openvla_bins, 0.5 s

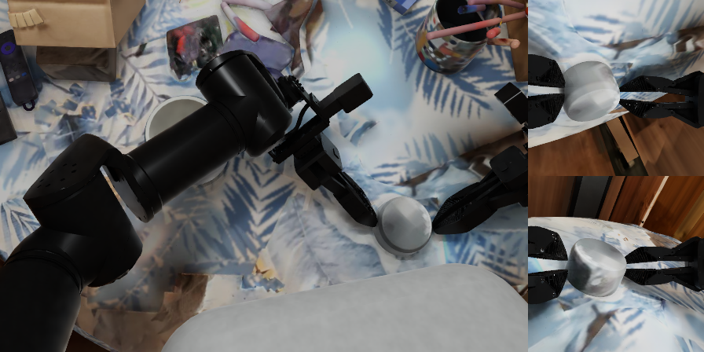R 281 79 870, -74 57 35, 6 -45 89, 11. L 173 69 876, 67 67 33, -3 46 -89, 6. Camera 894, 0 -22 -98

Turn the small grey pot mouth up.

127 126 114 128 128 128 27 129 125 115 127 129 128 13
